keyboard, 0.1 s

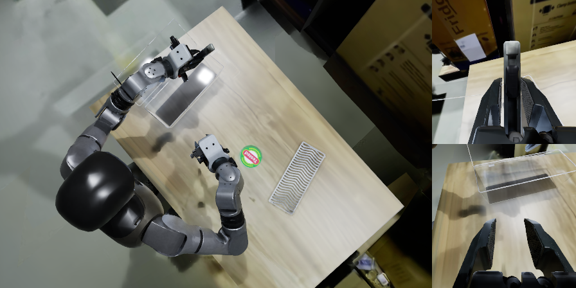R -39 894 151, -46 55 70, 84 2 54, 34. L -47 864 401, 75 40 52, 50 17 -85, 21. Camera 1027, 0 99 16, 100 0 0

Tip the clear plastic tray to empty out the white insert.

L> f1 x21
